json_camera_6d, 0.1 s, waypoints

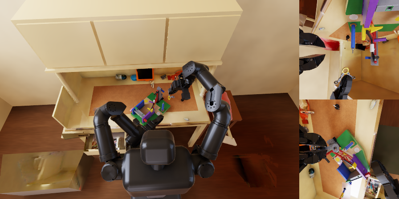R 157 -54 1209, -35 36 87, -93 0 -37, 7. L 91 134 1211, 69 -52 51, 8 -64 -77, 16. Camera 1249, -1 -55 -83
{"right": {"position": [0.157, -0.054, 1.209], "rotation": [0.135, 0.932, -0.336, -0.928, 0.000, -0.372], "gripper": 0.007}, "left": {"position": [0.091, 0.134, 1.211], "rotation": [-0.719, -0.571, 0.396, 0.084, -0.637, -0.767], "gripper": 0.016}}

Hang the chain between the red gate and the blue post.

{"right": {"position": [0.118, -0.056, 1.223], "rotation": [0.364, 0.915, -0.175, -0.863, 0.261, -0.432], "gripper": 0.000}, "left": {"position": [0.091, 0.133, 1.209], "rotation": [-0.717, -0.576, 0.392, 0.086, -0.631, -0.771], "gripper": 0.018}}
